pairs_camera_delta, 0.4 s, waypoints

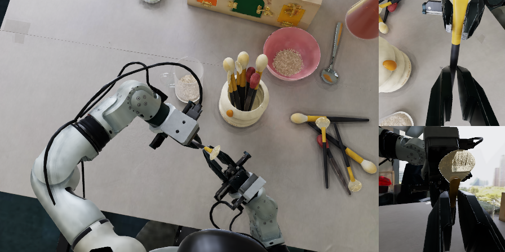R 40 50 769, -66 -70 -27, 69 -71 16, 8. L 14 35 806, 66 51 55, -56 83 -10, 7. Camera 908, 0 -25 -97

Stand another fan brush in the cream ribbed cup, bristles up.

R: position x=+0 y=-2 z=-2 rotation rx=+0.0 ry=-0.1 rz=+0.3 grip=-8 | L: position x=-16 y=-9 z=-13 rotation rx=-0.5 ry=-0.1 rz=+0.5 grip=+32
